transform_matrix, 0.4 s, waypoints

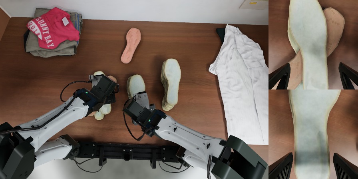R 184 -54 63, 39 10 -92, 27 -96 1, 66. L 252 138 73, 40 8 -91, 19 -98 -1, 80. Camera 43 -25 810, 31 1 -95, 4 -100 0
right matrix: 0.881 0.267 0.391 0.184 0.248 -0.964 0.099 -0.054 0.403 0.010 -0.915 0.063; gripper: 0.066
left matrix: 0.897 0.187 0.401 0.252 0.167 -0.982 0.085 0.138 0.410 -0.009 -0.912 0.073; gripper: 0.080

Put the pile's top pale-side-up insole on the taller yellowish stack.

right matrix: 0.867 0.254 0.429 0.195 0.207 -0.966 0.153 -0.047 0.454 -0.044 -0.890 0.108; gripper: 0.080
left matrix: 0.914 0.175 0.367 0.237 0.147 -0.984 0.103 0.142 0.379 -0.040 -0.925 0.040
